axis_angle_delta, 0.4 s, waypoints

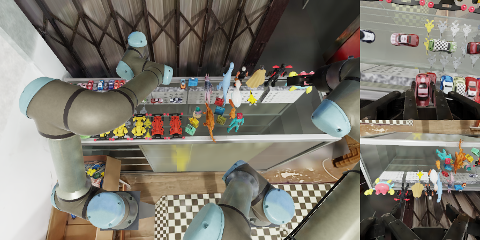R 379 -368 436, 48 0 -88, -1 100 -1, 87. L 645 211 53, 0 0 -100, -10 99 0, 28. Camera -13 55 1033, 40 -2 -92, -2 -100 1

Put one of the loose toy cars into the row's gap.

left position: 0.1 -2.1 -0.2; rotation: 0.00 -0.01 -1.00 5.9; gripper: 2.6
